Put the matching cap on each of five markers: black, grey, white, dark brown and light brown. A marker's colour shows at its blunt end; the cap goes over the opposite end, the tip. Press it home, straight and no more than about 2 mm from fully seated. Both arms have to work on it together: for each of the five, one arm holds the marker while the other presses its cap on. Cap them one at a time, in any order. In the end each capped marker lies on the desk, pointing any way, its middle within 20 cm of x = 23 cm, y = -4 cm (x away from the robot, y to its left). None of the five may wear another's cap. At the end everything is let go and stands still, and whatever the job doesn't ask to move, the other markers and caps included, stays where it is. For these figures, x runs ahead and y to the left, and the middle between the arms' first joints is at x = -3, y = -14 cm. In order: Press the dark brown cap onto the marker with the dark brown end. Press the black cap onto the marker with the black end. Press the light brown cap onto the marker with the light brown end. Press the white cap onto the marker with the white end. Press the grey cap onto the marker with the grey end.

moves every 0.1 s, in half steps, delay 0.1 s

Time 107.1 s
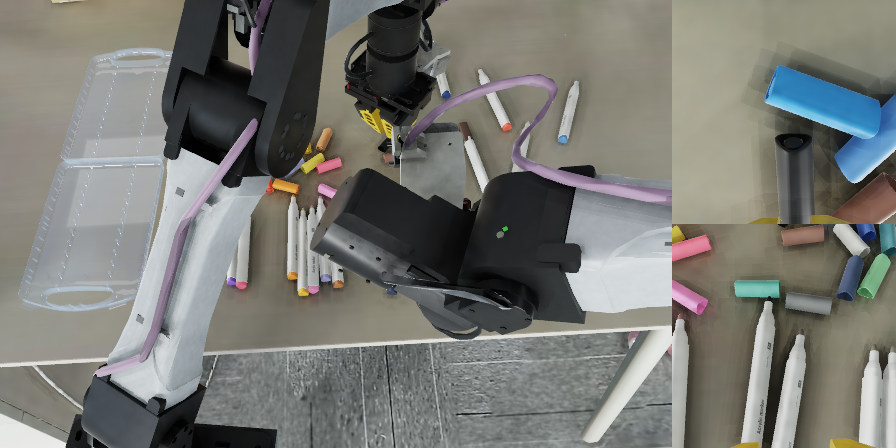C558 R509621324494568574600504505019 L511645375499600500581501441008

R475516469501524493500 L503544503
R507514487501518490500 L500538500
R517510499501514490500 L498534496
R519510503501508490500 L494530495
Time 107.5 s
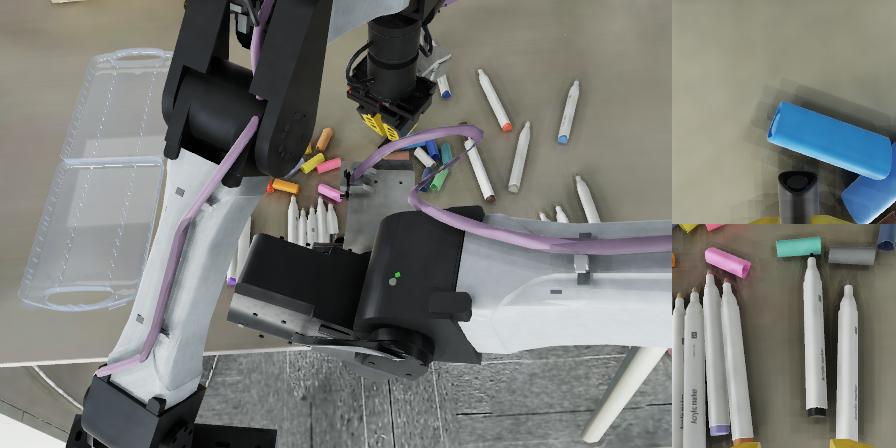C558 R505622319500568574600504495019 L511647376500600502581501441008

R513510504502506491500 L490530493494500503500
R507510504502504491500 L481528491494500503500
R507510504501502493500 L475528488494500503500
R504508504501500493500 L464526486494500503500
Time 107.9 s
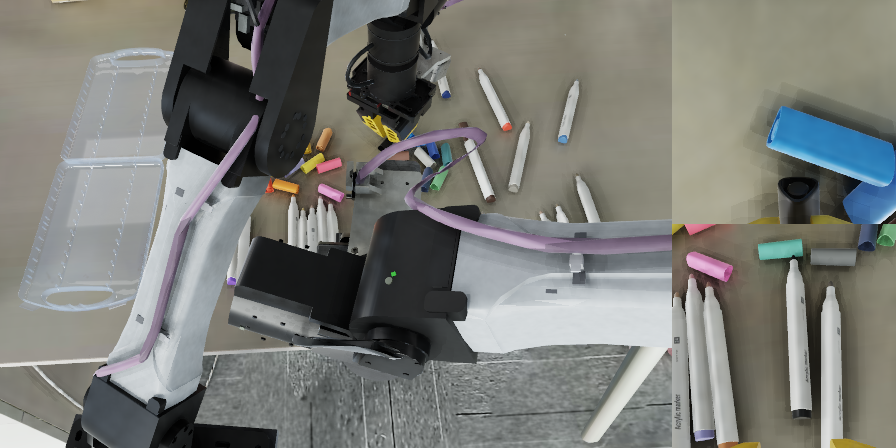C558 R506623319503567574600503494019 L511648376501600503581501442008

R504506501 L451526485493500505500
L441526484493502505500
L443526485493502505500
L449524488496502504500
